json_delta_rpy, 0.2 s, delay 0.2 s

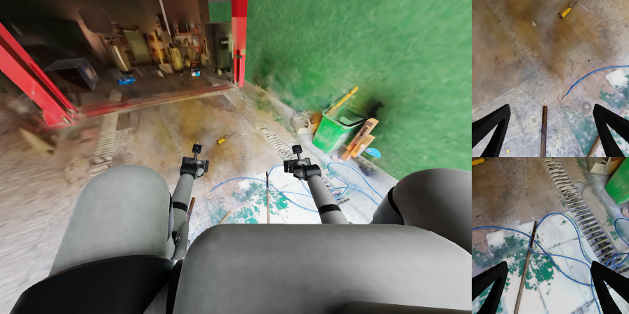R 595 -270 585, 76 -10 -65, 2 -98 19, 89. L 596 285 583, 75 12 -65, -2 -98 -21, 89. Base. Camera 64 62 1198, 69 0 -73, 0 -100 0

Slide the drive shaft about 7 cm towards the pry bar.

{"left": {"position": {"x": 1.2, "y": -0.4, "z": -27.5}, "rotation": {"roll": 0.2, "pitch": 3.1, "yaw": -1.2}}}
